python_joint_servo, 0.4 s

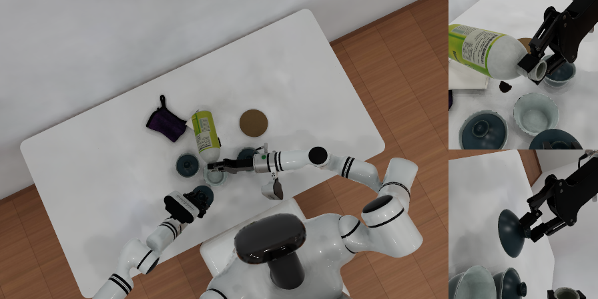R joints 6 102 -132 -88 113 25 -170, 304 26 164, 38 85 -37, 29 27 92, 25. L joints -22 -67 152 115 -50 -24 4, 242 104 131, 24 -56 -79, -92 -39 0, 26. Camera 180 49 1402, 13 -6 -99, -46 -89 0
right.servo_j([0.110, 1.773, -2.309, -1.528, 1.969, 0.437, -2.972])
right.gripper.move(0.025)
left.servo_j([-0.382, -1.169, 2.646, 2.005, -0.875, -0.425, 0.063])
left.gripper.move(0.026)

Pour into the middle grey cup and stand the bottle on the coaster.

right.servo_j([0.167, 1.639, -2.358, -1.675, 2.051, 0.356, -2.622])
right.gripper.move(0.015)
left.gripper.move(0.015)
